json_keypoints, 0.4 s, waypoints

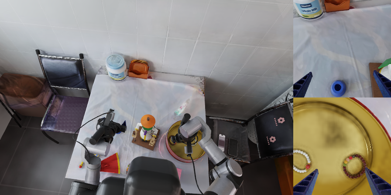R 388 -213 81, -8 1 -100, -21 98 2, 80. L 442 205 222, 81 -15 -57, -18 -98 0, 103. Camera 28 0 1264, 49 3 -87, 11 -99 2
{"right": {"points": [397.7, -213.6, 200.9, 398.3, -261.8, 80.2, 376.8, -164.0, 82.5]}, "left": {"points": [344.8, 222.5, 290.5, 430.7, 144.3, 221.8, 452.8, 265.7, 222.2]}}

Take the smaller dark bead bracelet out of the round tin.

{"right": {"points": [402.1, -201.4, 200.9, 422.0, -243.5, 79.3, 366.3, -159.4, 83.0]}}
